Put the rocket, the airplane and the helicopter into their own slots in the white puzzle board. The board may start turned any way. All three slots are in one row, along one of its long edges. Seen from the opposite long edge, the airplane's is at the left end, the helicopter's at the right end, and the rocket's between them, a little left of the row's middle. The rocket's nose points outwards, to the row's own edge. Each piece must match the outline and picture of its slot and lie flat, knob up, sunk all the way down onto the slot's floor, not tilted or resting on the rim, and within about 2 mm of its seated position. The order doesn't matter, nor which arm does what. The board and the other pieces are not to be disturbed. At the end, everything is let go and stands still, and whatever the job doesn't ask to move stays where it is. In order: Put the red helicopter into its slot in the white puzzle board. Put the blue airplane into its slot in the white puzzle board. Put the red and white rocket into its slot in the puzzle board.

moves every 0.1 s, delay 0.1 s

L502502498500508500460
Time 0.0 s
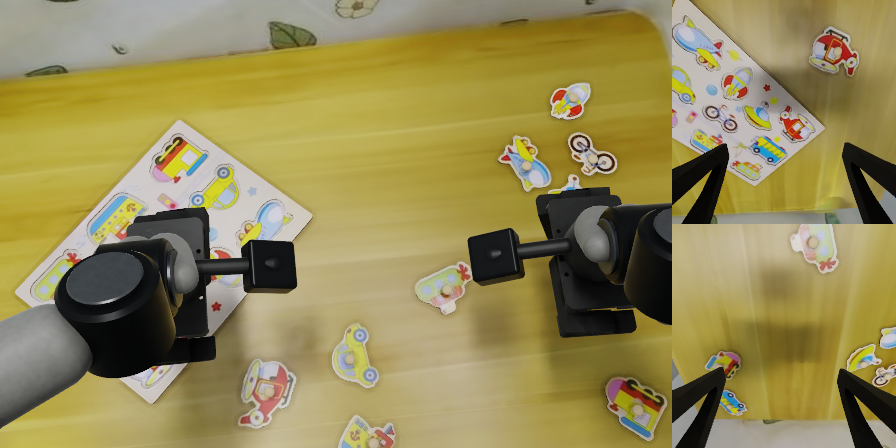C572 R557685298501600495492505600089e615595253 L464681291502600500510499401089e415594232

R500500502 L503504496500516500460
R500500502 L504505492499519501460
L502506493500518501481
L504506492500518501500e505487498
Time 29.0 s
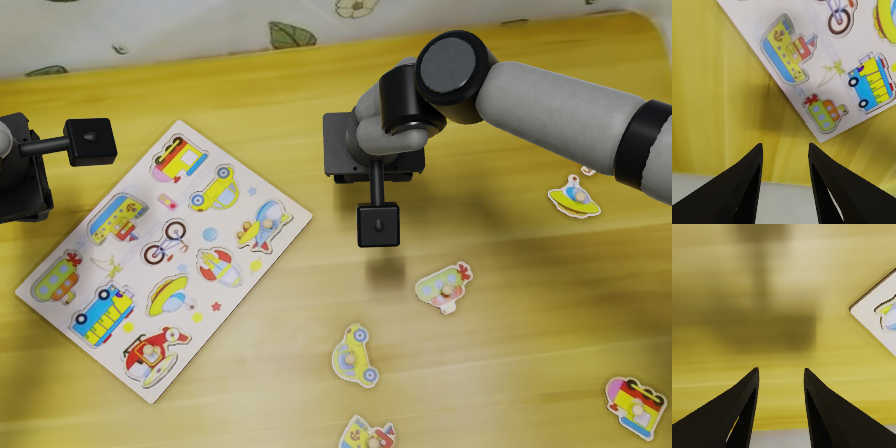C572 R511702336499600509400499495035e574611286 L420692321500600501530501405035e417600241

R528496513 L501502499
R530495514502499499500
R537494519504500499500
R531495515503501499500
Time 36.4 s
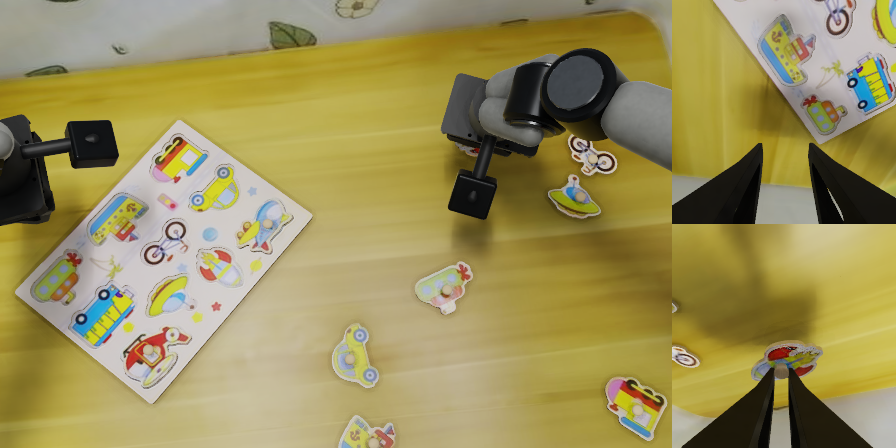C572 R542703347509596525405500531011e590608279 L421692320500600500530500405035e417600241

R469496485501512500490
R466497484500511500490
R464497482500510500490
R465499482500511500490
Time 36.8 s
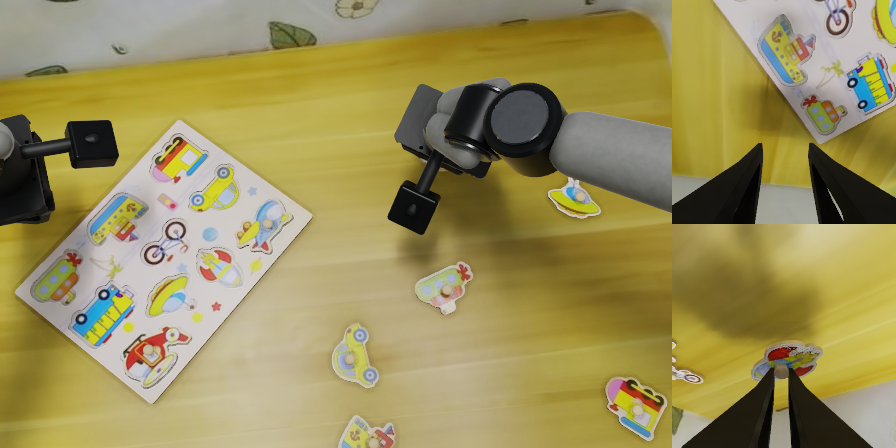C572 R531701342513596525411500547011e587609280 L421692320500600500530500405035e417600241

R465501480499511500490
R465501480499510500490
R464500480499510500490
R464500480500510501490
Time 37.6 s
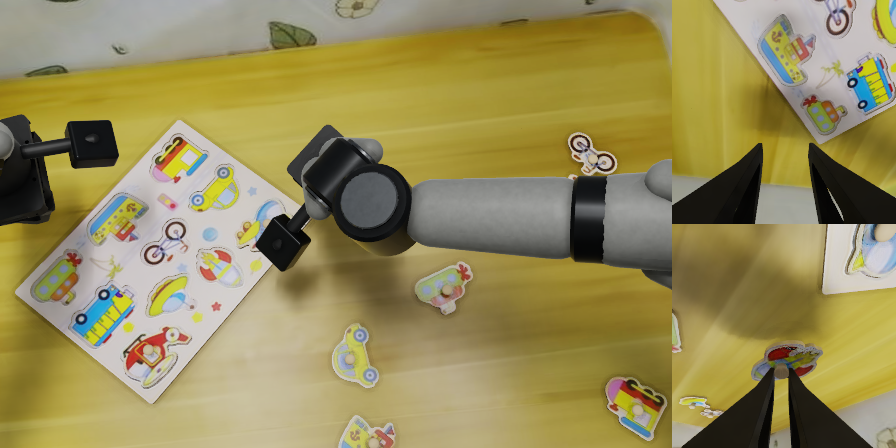C572 R505701327520596519430501572011e570618285 L421692320500600500530500405035e417600241

R465502482500510500490
R465502483500511500490
R464502481500511500490
R464502481500510500490e456500499
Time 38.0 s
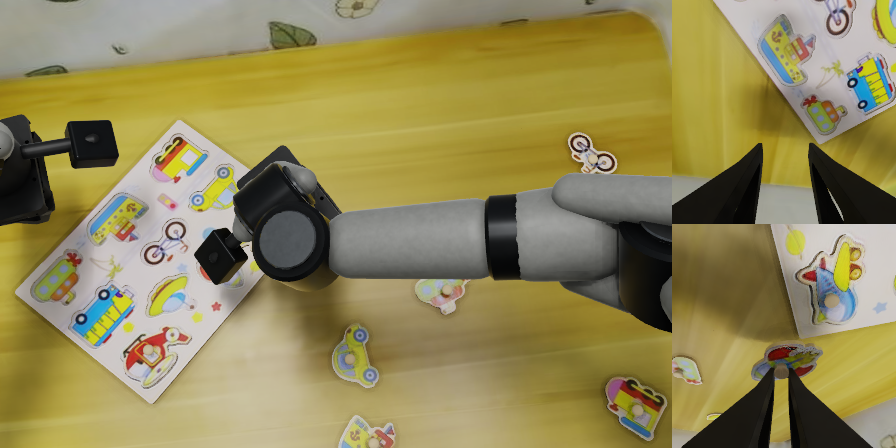C572 R492702320523596515442501582011e557622286 L421692320500600500530500405035e417600241

R464502481500510501490e456497497
R464502484501511501490
R466500488502511501490
R471502486500510501490
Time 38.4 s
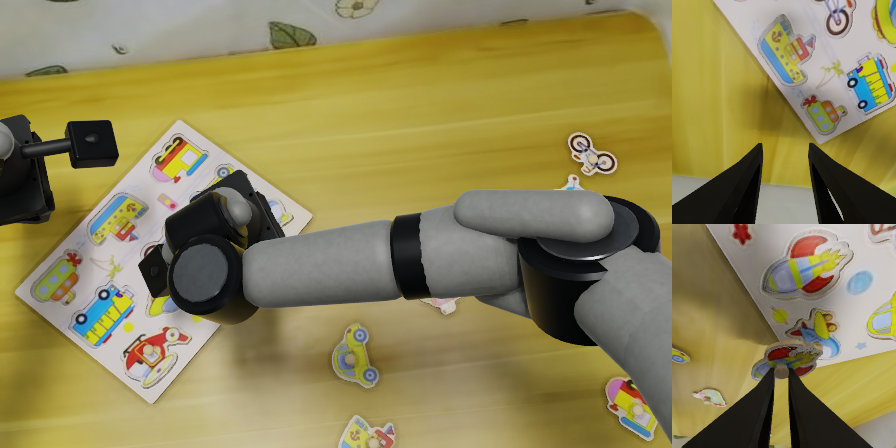C572 R480704313526596512455501589011e541623284 L421692320500600500530500405035e417600241

R483502490500506500490
R488503493500507500490e479496493
R489504494500509500490e477496492
R487502496501508500490
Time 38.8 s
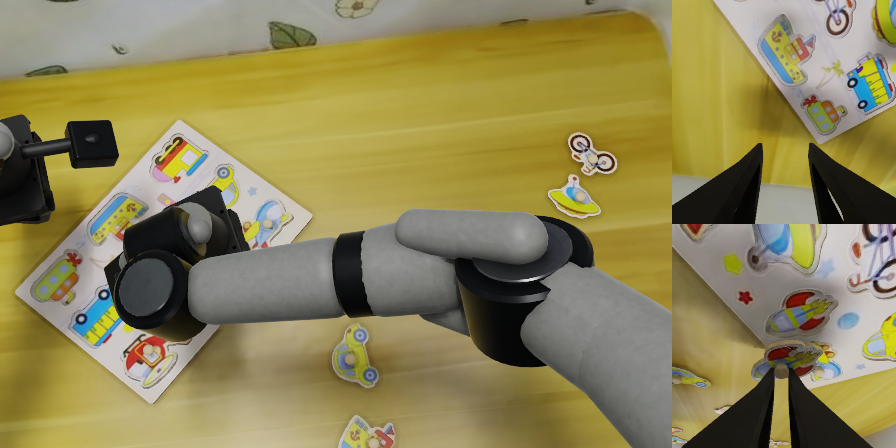C572 R474706309527596507466502594011e531624281 L421692320500600500530500405035e417600241

R485501496501506501490
R491502496500504500490
R496503499
R498503502
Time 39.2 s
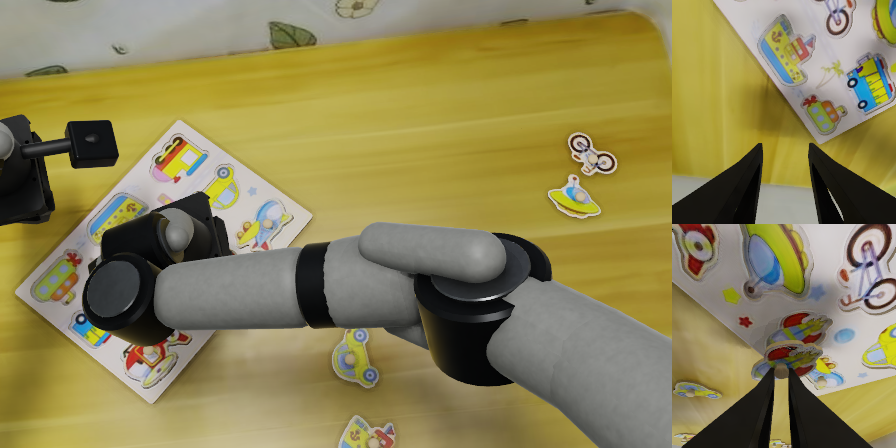C572 R470707308527596506472502596011e525624278 L421692320500600500530500405035e417600241

R498504502
R498504503
R497504502
R496504502
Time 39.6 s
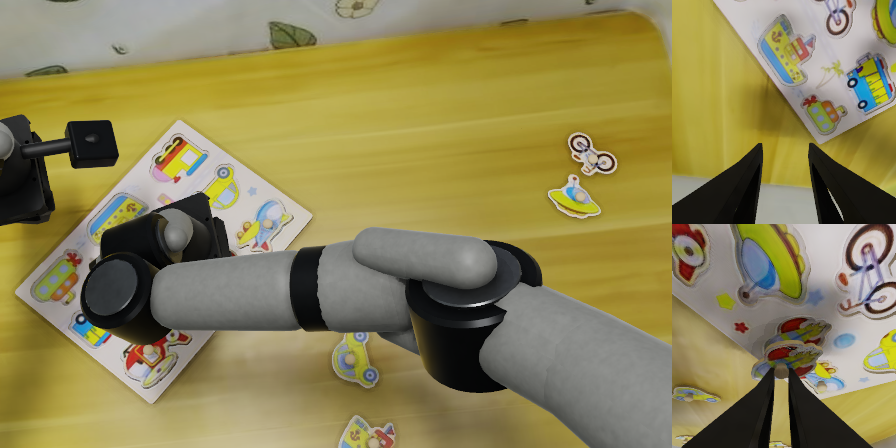C572 R469709308528596505473502596011e524625277 L421692320500600500530500405035e417600241

R497503502
R498500502
R499499502
R499499502
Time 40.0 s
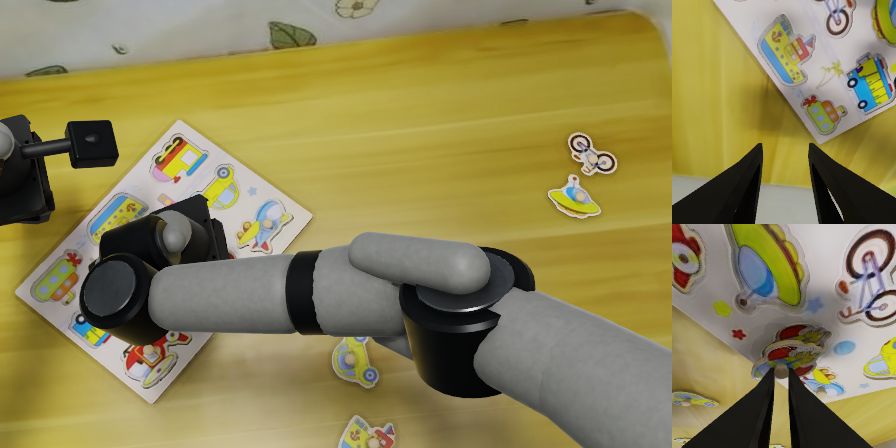C572 R469710308528596506473502596011e523626277 L421692320500600500530500405035e417600241

R499499502
R499499502
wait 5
R499503501501501501490
R498506502
R498507501
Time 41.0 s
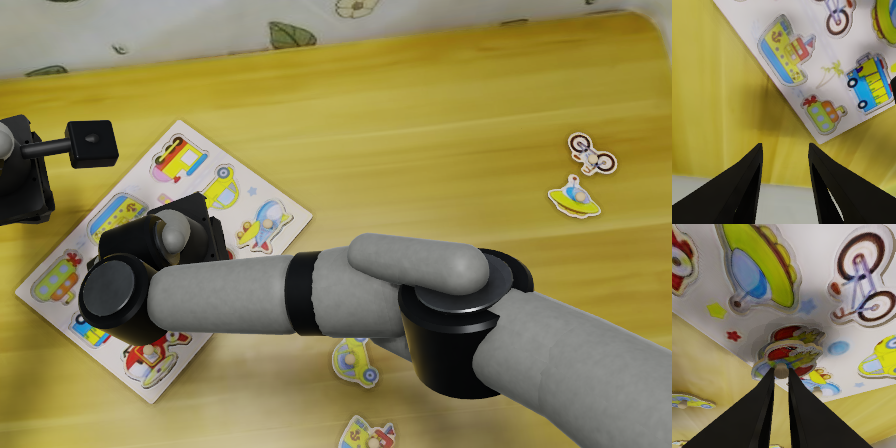C572 R468710309527596507473500596011e522626276 L421692320500600500530500405035e417600241

R497505500
R496504500
R497503501
R498503500
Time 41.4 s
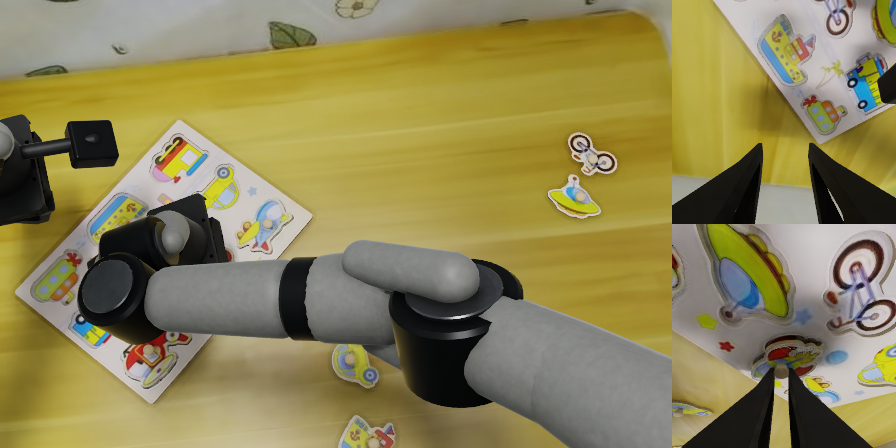C572 R468712310527596507474500596011e521627275 L421692320500600500530500405035e417600241

R499503500
R499503499
R499502500
hold
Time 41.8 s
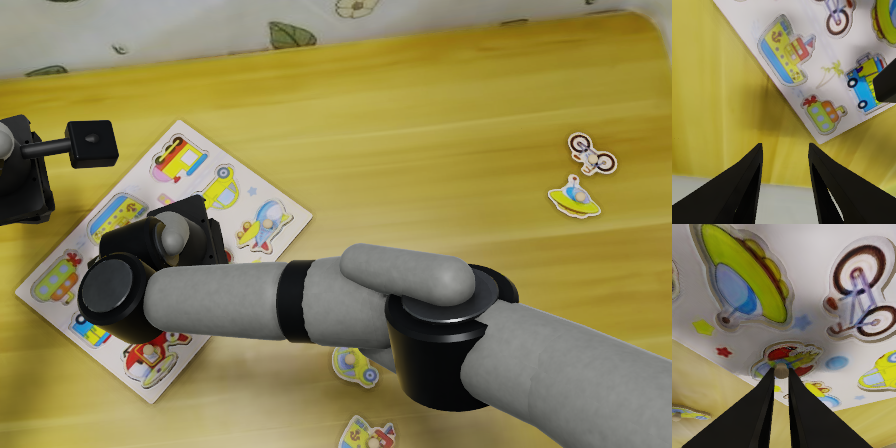C572 R467713310527596507474500596011e520628275 L421692320500600500530500405035e417600241

hold
hold
hold
R500500500500500501514
R500500500500500501511
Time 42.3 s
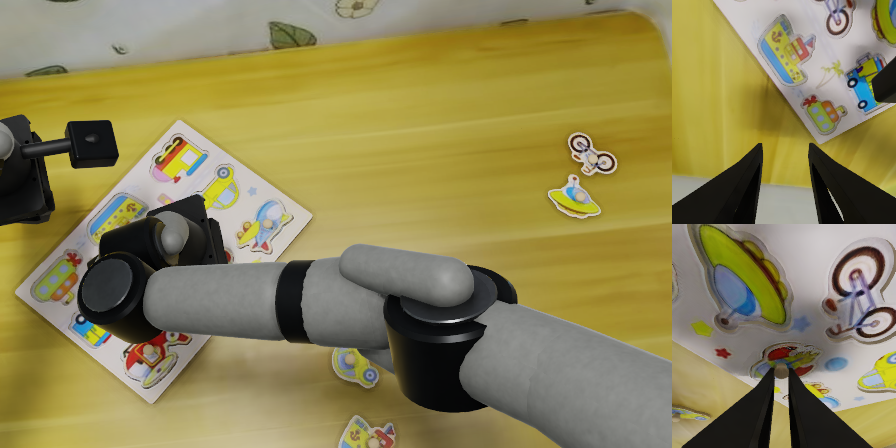C572 R467713310527596507474500596011e520628275 L421692320500600500530500405035e417600241

R501500499500500501510
R504501501
R503501501
hold
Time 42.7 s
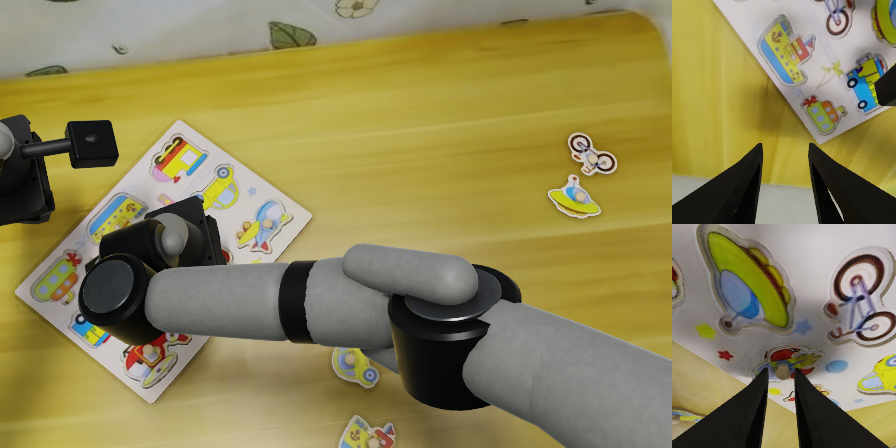C572 R467714309525596507473500596020e521628275 L421692320500600500530500405035e417600241

R500491500500500500516
R500482500500500500516
R501467501500500499532
R501457501500500499524
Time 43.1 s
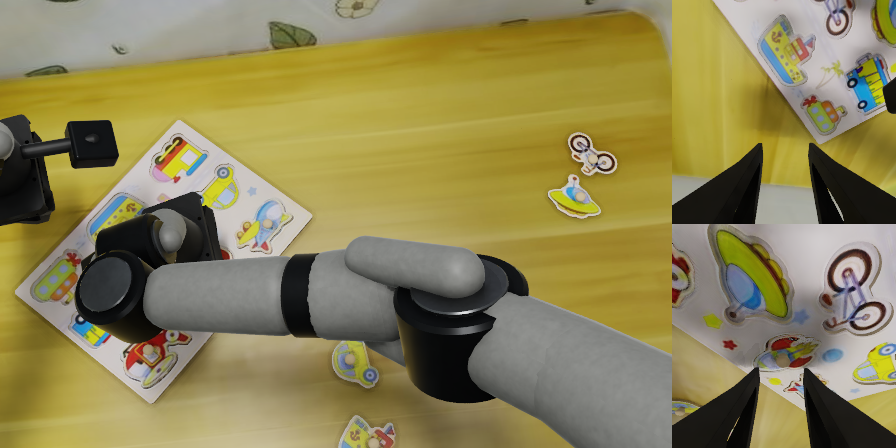C572 R466709309525597507473500596039e522625276 L421692320500600500530500405035e417600241

R502453503501500499532
R502455503501500500521
R503464503501500500526
R503470503501500499516e501469503
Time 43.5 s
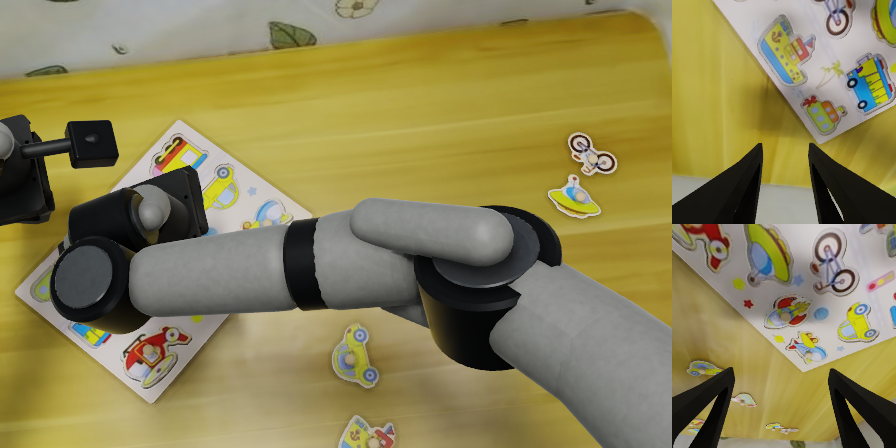C572 R466692309525597507473500596077e524615280 L421692320500600500530500405035e417600241

R503484501500500499509e498478500
R501492504
hold
hold
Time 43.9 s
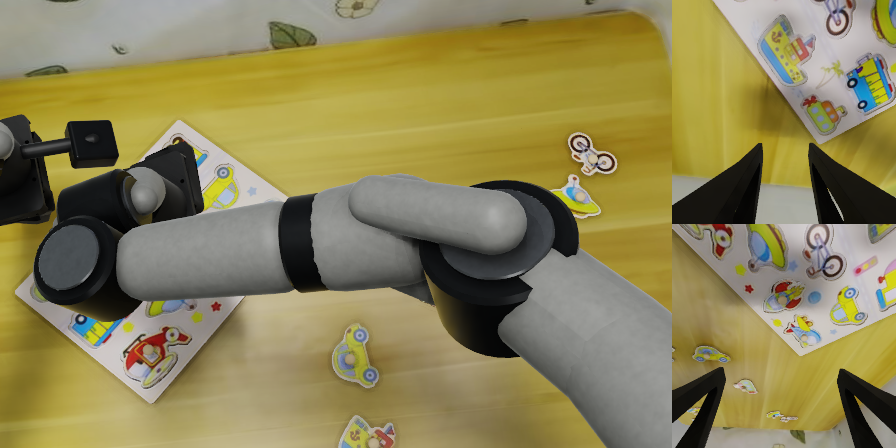C572 R467686310526596507474500596089e524608281 L421692320500600500530500405035e417600241

hold
hold
hold
hold
hold
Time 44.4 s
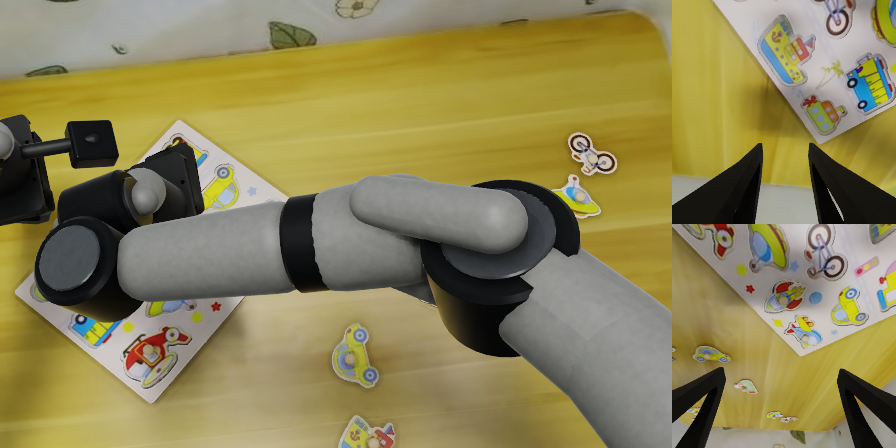C572 R467686310526596507473500596089e525608281 L421692320500600500530500405035e417600241

hold
hold
hold
hold
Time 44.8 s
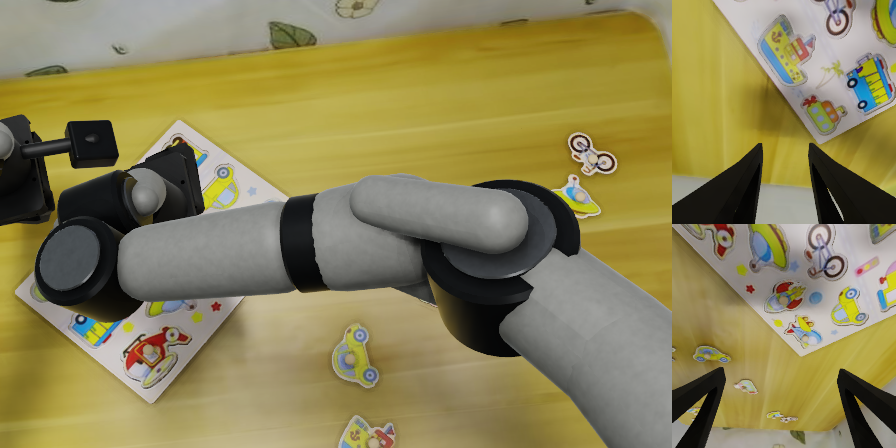C572 R467686309526596507473500596089e525608281 L421692320500600500530500405035e417600241

hold
hold
hold
hold
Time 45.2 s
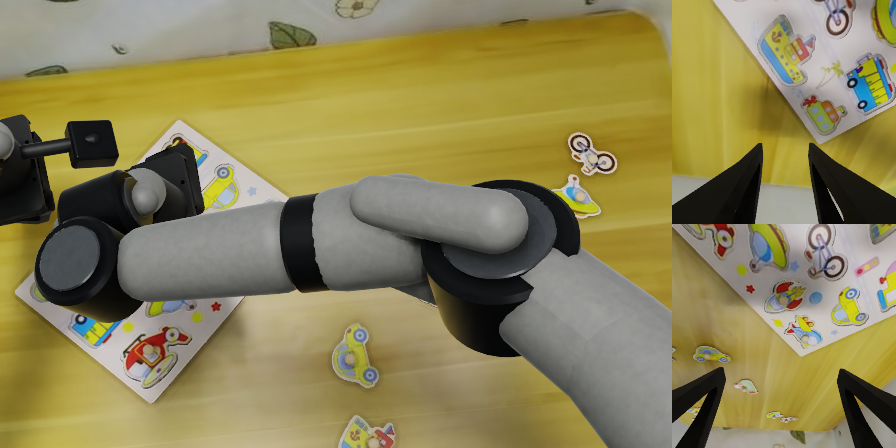C572 R467686309525596507473500596089e525608281 L421692320500600500530500405035e417600241

done
